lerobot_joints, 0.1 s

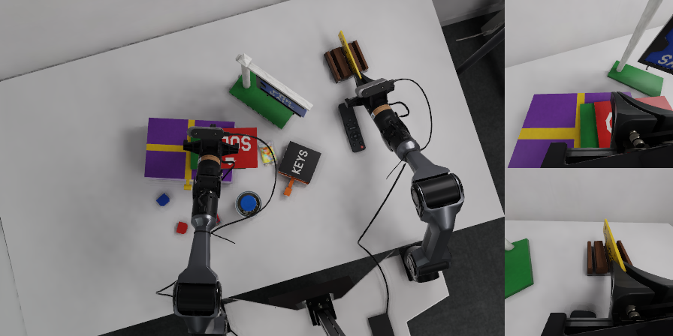R joints -2 118 -59 -15 -31 12, 532 -284 67, 90 9 -43, 10 -100 -1, 5. L joints -19 104 -72 5 13 -2, 485 148 144, 72 -21 -66, -33 -94 -6, 0. Camera 223 105 1470, 10 -2 -99, -27 -96 -1
{"right_j1.pos": -2.1, "right_j2.pos": 118.3, "right_j3.pos": -59.1, "right_j4.pos": -14.9, "right_j5.pos": -31.3, "right_j6.pos": 12.5, "right_grip.pos": 5, "left_j1.pos": -18.5, "left_j2.pos": 103.8, "left_j3.pos": -72.1, "left_j4.pos": 5.4, "left_j5.pos": 13.2, "left_j6.pos": -2.4, "left_grip.pos": 0}

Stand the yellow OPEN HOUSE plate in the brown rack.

{"right_j1.pos": -1.9, "right_j2.pos": 120.0, "right_j3.pos": -58.4, "right_j4.pos": -13.9, "right_j5.pos": -33.0, "right_j6.pos": 11.2, "right_grip.pos": 0, "left_j1.pos": -20.7, "left_j2.pos": 107.8, "left_j3.pos": -71.9, "left_j4.pos": 8.5, "left_j5.pos": 0.6, "left_j6.pos": -4.5, "left_grip.pos": 0}
